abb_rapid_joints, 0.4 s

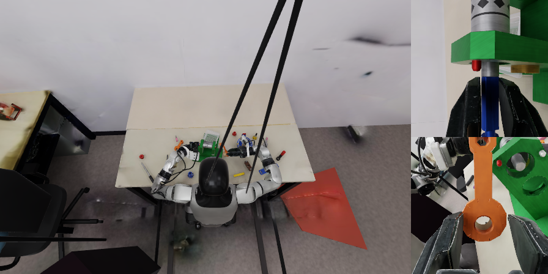R joints -38 -64 25 6 75 43 69, 258 -92 160, -3 99 -16, 75 -9 -66, 37. L joints -18 51 -9 -24 20 -4 -43, 323 92 137, 65 -64 -41, -48 7 -87, 13. Camera -179 24 1119, 49 2 -87, 1 -100 -1
T_ROB_R: MoveAbsJ [-38.3,-63.6,25.0,6.3,74.7,43.5,68.6], vmax, fine, tool0;
T_ROB_R: g_MoveTo 37.4;
T_ROB_L: MoveAbsJ [-17.8,50.8,-8.7,-23.8,20.0,-3.6,-42.9], vmax, fine, tool0;
T_ROB_L: g_MoveTo 13.4;

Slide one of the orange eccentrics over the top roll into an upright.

T_ROB_R: MoveAbsJ [-32.2,-54.1,18.8,10.3,86.3,48.9,55.7], vmax, fine, tool0;
T_ROB_R: g_MoveTo 0.0;
T_ROB_L: MoveAbsJ [-17.6,51.0,-8.9,-24.0,19.7,-4.4,-43.0], vmax, fine, tool0;
T_ROB_L: g_MoveTo 0.0;
